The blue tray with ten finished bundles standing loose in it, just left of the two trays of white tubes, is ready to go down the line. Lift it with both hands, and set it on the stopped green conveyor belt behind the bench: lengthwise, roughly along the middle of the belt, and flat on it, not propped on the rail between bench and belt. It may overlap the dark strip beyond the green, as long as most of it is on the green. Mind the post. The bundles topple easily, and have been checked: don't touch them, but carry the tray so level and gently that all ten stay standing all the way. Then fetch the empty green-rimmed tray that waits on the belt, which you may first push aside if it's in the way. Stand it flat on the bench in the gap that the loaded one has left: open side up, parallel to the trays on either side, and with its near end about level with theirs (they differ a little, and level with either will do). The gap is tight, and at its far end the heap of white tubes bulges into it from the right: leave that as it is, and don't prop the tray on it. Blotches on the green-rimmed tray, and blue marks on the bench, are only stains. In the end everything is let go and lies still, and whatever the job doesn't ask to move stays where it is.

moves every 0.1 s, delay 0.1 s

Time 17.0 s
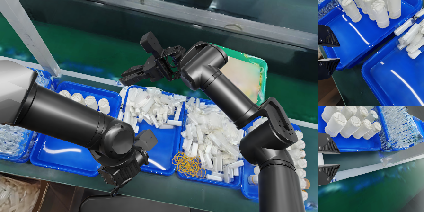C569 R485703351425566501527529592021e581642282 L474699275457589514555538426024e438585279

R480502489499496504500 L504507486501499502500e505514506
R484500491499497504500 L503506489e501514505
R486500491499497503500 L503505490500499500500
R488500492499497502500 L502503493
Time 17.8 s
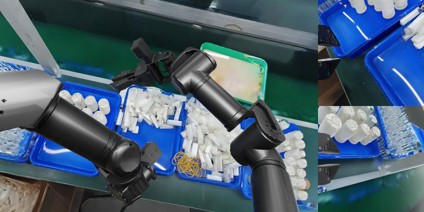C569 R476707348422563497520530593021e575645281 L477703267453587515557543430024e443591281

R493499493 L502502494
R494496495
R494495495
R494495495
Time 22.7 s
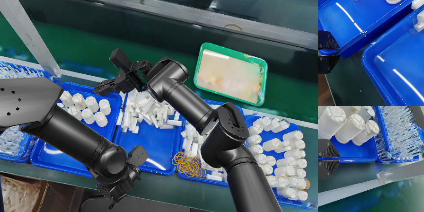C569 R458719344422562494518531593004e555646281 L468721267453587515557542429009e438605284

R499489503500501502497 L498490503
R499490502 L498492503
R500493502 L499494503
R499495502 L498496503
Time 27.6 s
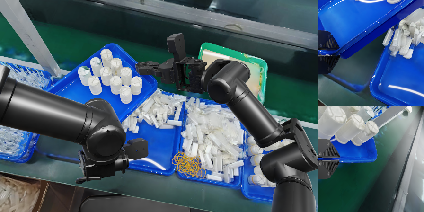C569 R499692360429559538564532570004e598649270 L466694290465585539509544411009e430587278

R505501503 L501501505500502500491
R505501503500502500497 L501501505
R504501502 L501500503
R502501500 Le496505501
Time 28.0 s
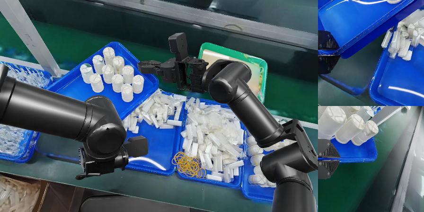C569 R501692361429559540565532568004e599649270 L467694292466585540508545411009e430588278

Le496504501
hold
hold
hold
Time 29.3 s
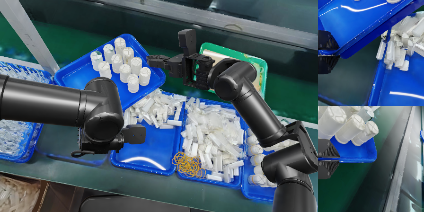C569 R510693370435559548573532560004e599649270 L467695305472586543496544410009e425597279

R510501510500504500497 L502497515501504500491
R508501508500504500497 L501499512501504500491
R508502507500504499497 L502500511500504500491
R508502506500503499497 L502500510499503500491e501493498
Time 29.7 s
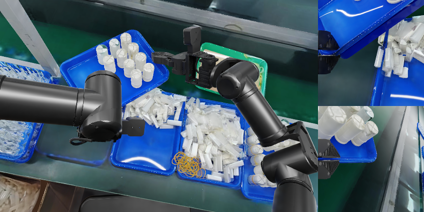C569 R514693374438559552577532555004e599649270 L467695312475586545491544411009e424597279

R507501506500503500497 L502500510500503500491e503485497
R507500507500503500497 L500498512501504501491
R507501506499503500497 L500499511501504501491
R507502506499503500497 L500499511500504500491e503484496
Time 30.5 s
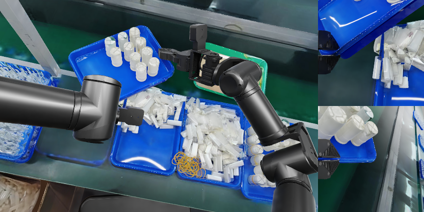C569 R520694379443560557582532548004e599649270 L469696322480587545484543411009e424590277

R514502511500507500497 L500501524501508501491e504488497
R516502511500509501497 L499501528501509501491e503489497
R517503510500510501497 L498501530501509502491
R516504509500510500497 L498502530501509501491
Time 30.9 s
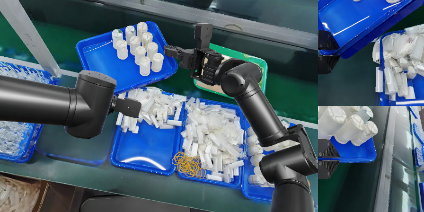C569 R527694384451560563587532537004e599651269 L469696333485586548472543414009e425586276

R515503507501510500497 L497502530500510501491
R515503505501510501497 L496502530500510501491
R514505504500510501497 L496502530501510501491
R513506502500511500497e494514492 L496504530501510501491e494509502
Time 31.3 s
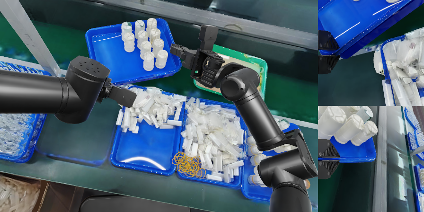C569 R533696387461559570591532524004e599654267 L469698345493586550459543420009e425585275

R513506501500511500497e493515491 L497505530501510501491e494513503
R512509500500511501497 L497508528501510500491
R511510499500511500497 L497509529501510501491
R510512498500510500497 L498510528500510501491
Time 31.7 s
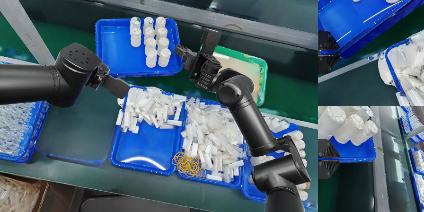C569 R539698388473559576594533508004e596659263 L468700357501586552446544428009e424589277

R510512499500510500497 L499511528500510501491
R509513498500510500497 L499512527500509500491
R509513498500509500497 L500512526501509500491
R508514498500508500497 L500513523501508501491
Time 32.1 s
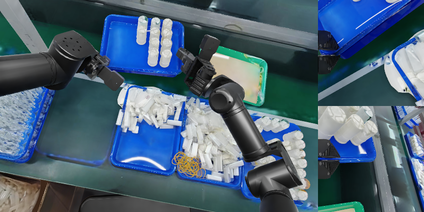C569 R543703387484559579594533495004e593663261 L469705368509586551436544437009e426597279

R507515499500508500497 L501514522501507501492e507529507
R505522498500506499497 L500520518500505501491e506532506
R503528499500505499497 L500526513500503500491
R502533498 L500531507
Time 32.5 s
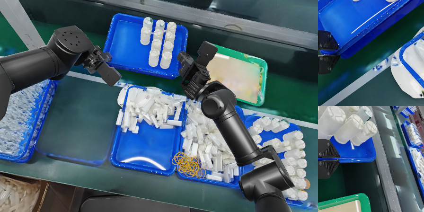C569 R545709387492558581593533485004e590667259 L469712375513585550430544444009e428608282

R501532498 L499529503
R501523498 L499519501
R500518499 L498515502e500517499
R500517500 L499514503e500518499
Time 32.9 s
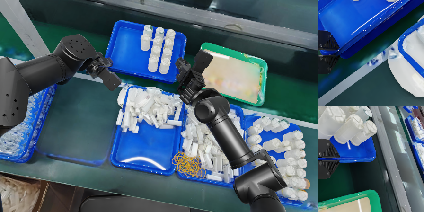C569 R546720387493558581593533484004e586669257 L470722376514586550429543445009e432616283

R500515499 L499512501
R500512499 L499508501
R501510500 L499506503
R501509499 L500505502
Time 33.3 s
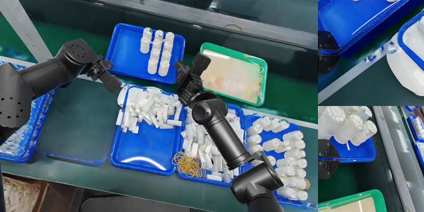C569 R545725387493558581593533484003e585670257 L469727376513586550429543444009e432621283

R501508499 L500505502
R501508500 L500505503
R501508499 L499504503e499510498
R501506499 L499503502e497509498
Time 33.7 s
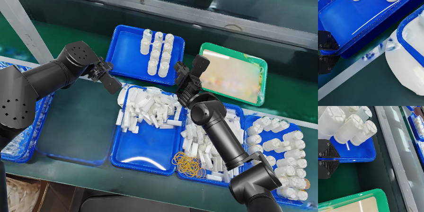C569 R546727387493558581593533483003e584670257 L470729376513586550429543445009e433624283

R500506499 L500504501
R500507498 L499504500
R500507498 L499503500
R500507498 L499504500
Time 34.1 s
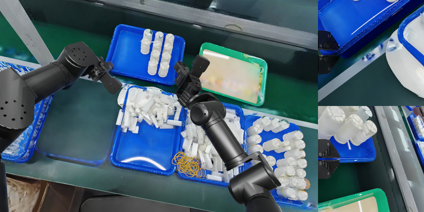C569 R546728388494558582593534484004e583670257 L470730377514585551429544445009e433626283

R500507497 L499503500
R500506497 L499503499
R500506497 L499503499
R500506497 L499503499
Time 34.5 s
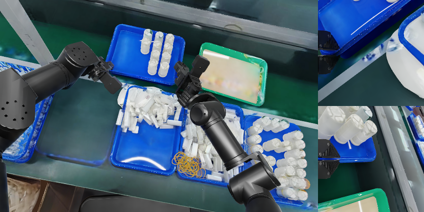C569 R546728388494558582593534484004e583670258 L470730377514585551429544445009e433626283

R500506497 L499503499
R500505497 L499503499
R500504498 L499503499
R500503498 L499503499
R500503498 L499503499
R500503498 L499503499
R500503498 L499503499
R500503498 L499503499
R500503498 L499503499
R500503498 L499503499
R500502499 L499503499
R500502499 L499503499
R500502499 L499503499
R500502499 L499503499
R500502499 L499503499
R500502499499499500517 L499503499500500500515
R500502499499499500517 L499503499500500500515
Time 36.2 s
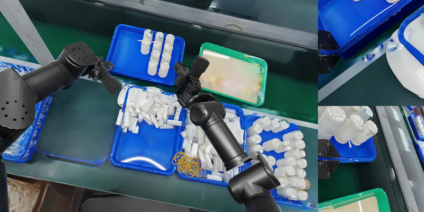C569 R546729387494558581593533484005e583670258 L470730377514585551429544445010e433626283

R500501500500500500514 L499503498499500500512
R499497502501501501506 L499503497499500500505
R497497502 L500503497
R497497502 L501503497
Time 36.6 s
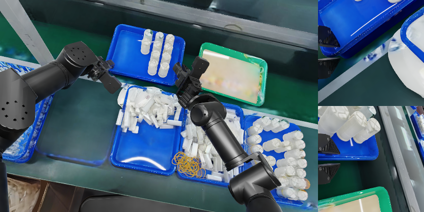C569 R547730387494559581594531484019e583670257 L469730378514585551429545445022e433626283

R497496502 L501503497
R497496502 L501503497
R497495499 L501501496
R498493496 L501499495
R500488490 L500495493
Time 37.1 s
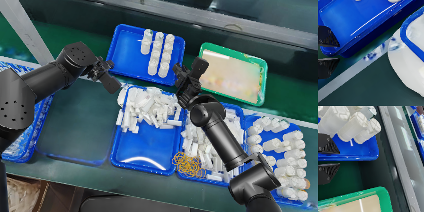C569 R546730386494559581594531484020e584671256 L469730377514585551430545445022e432625282

R503483487 L499492491
R509476482501501503500 L498486488
R515473477500502505500 L498482485
R521472477497504510500 L497474481
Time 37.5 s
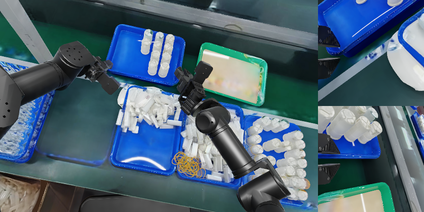C569 R548725377493560580593533483020e591672251 L468725374514585551430545444022e426620281

R524474478494506514500 L496469477
R521472485494507514500 L496467478e470478487
R517475488494507512500 L496469479e472482486
R512479492496505510500 L499476483
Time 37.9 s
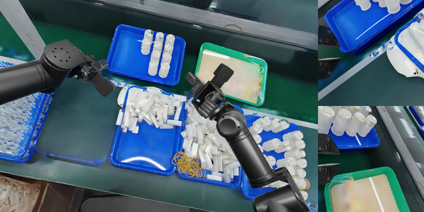C569 R556719368489567574586544473020e601671244 L465714368513585551429544445022e416610278

R511480493496506509500 L497475484
R511481492495507510500 L493472483
R509481495497506509500 L493475485
R510483495496508507507 L493475485500501501515
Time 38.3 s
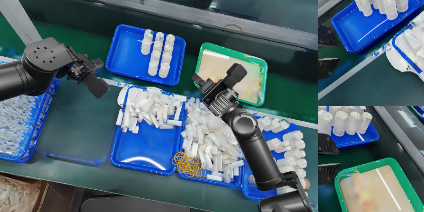C569 R561713362485573567576552460020e604670241 L462701361514585551430545445022e407603272

R508484494494510508507 L490474483499500501515
R505484498496509508506 L491476487500500500511e482492484
R505485498496510507500e489507501 L490476487500501500518e481495483
R505486496495511508500e486508502 L488474485499501500515
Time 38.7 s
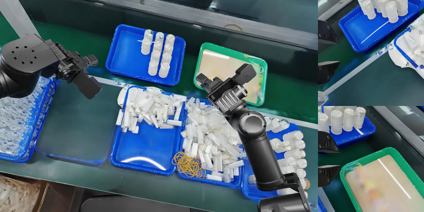C569 R565710358487578561566553446026e603671240 L457691356513585551429544444038e400598265

R502486499497510508500 L491475489500500499511
R504487498496512507500 L490476489500500500518
R504487496493515508500 L487475487499501500516
R504485497494516509500 L488476490500501500525
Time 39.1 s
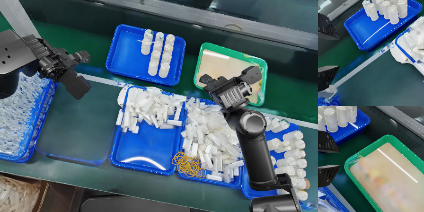C569 R567708355490583555551551431027e598674241 L452680351513585551430544444057e394595258

R504485498495517508500 L489481491500500500518
R505489498495517507500 L494489492499501500526
R503490499496517507500e492499510 L496493495499501500519
R504493499497518505500e494498509 L498498497499500500526
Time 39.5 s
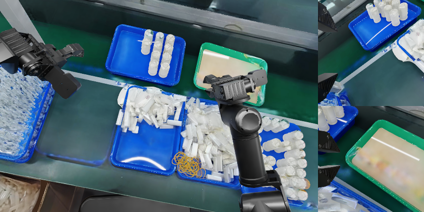C569 R569706352494588548532547418027e591676243 L448673349514585551430545445081e390593253

R504495499497516503500 L499501498500500500518
R501499501498515503500 L500502498500500501512
R503502504499516503500 L500502497499500501505
R504508505499516502500 L501502497
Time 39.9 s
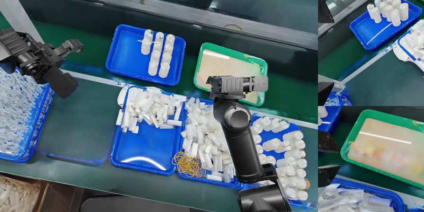C569 R572707350502590543505542410027e590674247 L447672349513585551430545445107e390593252

R504512507499517502500 L502502498e499504500
R502513509500514503500 L502502498e499504500
R500510510500509502500 L501503498
R501508509501507502500 L500503498
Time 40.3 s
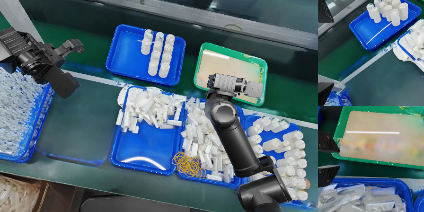C569 R574713351509592539487540409027e590672251 L448672349513585551429544445108e389594252

R500505508501506502500 L500502498
R501503506501505502500 L500502498
R500501507501504502500e501495507 L500502498
R500502507501504502500e503494507 L500502498
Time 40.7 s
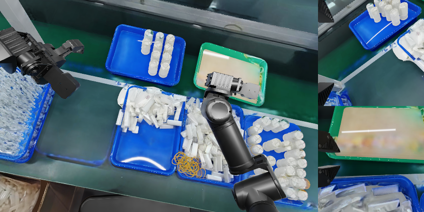C569 R574718353510592537479539410027e587672253 L448672349513585551429544445108e389594252

R501501508502503501500 L500501498
R501501507501502502500 L501501498
R500500506 L501502498
R500496506 L501502498
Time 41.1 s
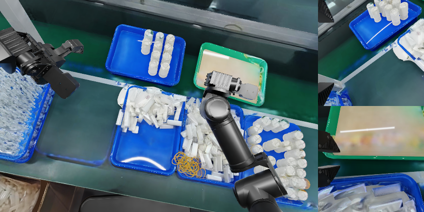C569 R575721354511593536477538410027e587671254 L447672348513585551429544444108e389594252

R499495505 L501501498
R499494504 L501501498
R499494504 L501501499
R499495504 L501502498
R499495504 L501501498
R499495504 L501501499
R499495504 L501502499
R499495504 L501501498
R500496504 L501501498
R500497502 L501501499
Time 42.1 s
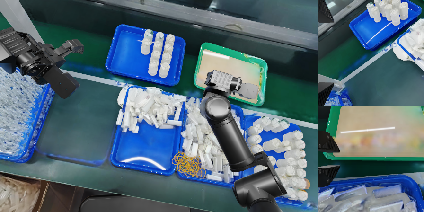C569 R575720355510592537476538411027e587671255 L447672348513585551429544444108e389594252

L501502498
L501501498
L501501499
L501501498
R501504504500501500494 L501501498
R501509508500501500494 L501501499
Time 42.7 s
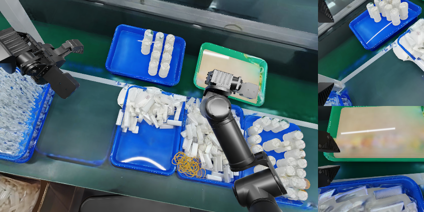C569 R575720356510592538475539411027e586671255 L447672348513585551429544444108e389594252

R500516511 L501502498
R499521513 L501501498
R500522510 L501501499
R501519507e499497505 L501501498
